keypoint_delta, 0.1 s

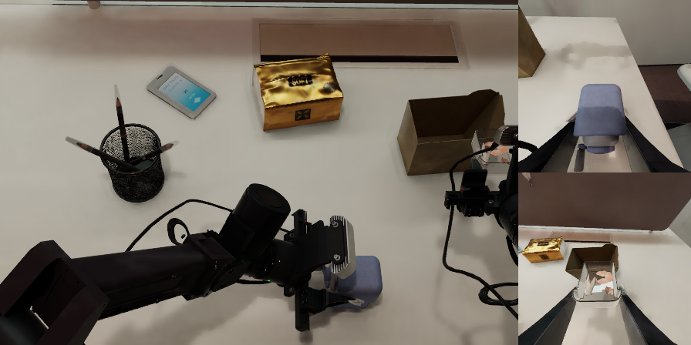R 340 682 409, 3 45 89, 100 -5 0, 55. L 150 814 296, 88 48 -3, -2 -2 -100, 57. Camera 866, 3 87 50, 100 -3 0

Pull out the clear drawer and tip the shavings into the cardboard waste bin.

R501501546517478511493461514 L500500500500501511500500488
